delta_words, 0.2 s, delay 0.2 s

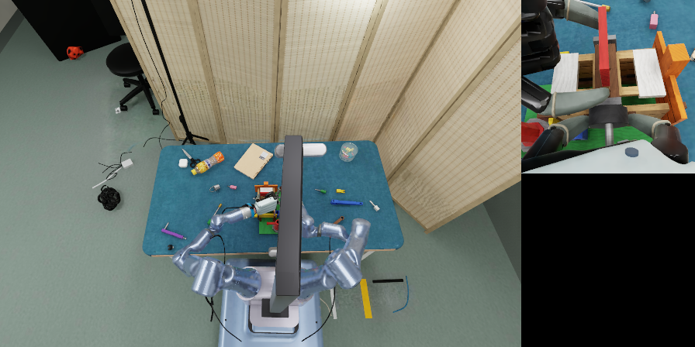R 73 1301 589, -67 74 -3, 5 9 100, 39, tips -6 67 134, -5 128 142, -12 86 85, -30 86 81, -49 91 78. L 19 1258 585, 2 50 87, 100 1 -2, 70, tips -8 51 136, -8 140 145, 5 86 85, 23 87 81, 41 93 78. Camera 1403, -1 87 49, 100 1 0

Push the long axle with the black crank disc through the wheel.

R left 4 up 2 near 1 tipleft 1 close 39t500500500i500500500r500500500l500500500 L left 4 up 18 near 10 tipaway 0 open 6t500500500i500500500m500500500
